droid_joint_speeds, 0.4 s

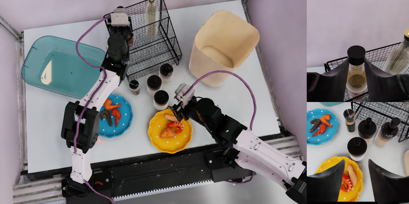R joints 40 55 34 -5 0 0, 242 -96 173, 69 59 -43, 65 -76 0, 49. L joints -29 128 97 35 -22 3, 597 46 259, 99 -13 9, -13 -99 -2, 30. Camera 25 17 1046, 26 -4 -97, -17 -99 -1

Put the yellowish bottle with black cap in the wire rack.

[0.00, 0.00, 0.00, 0.00, 0.00, 0.00, 0.44, 0.00, 0.00, 0.00, 0.00, 0.00, 0.01, 0.36]
